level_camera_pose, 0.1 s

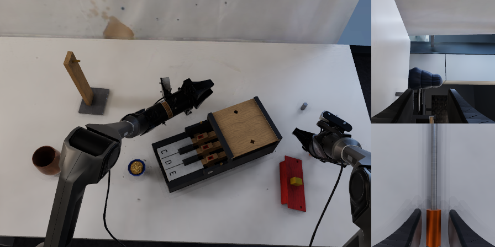R 393 856 357, 25 92 30, 77 0 -64, 25. L 64 756 512, 86 0 52, 1 -100 0, 33. Camera 875, 0 89 46, 100 0 0
R598714339525592530577500436025 L516689378586500552501400500033

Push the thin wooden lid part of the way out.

R599714339526592530577500436026 L516689378585500552501400500032
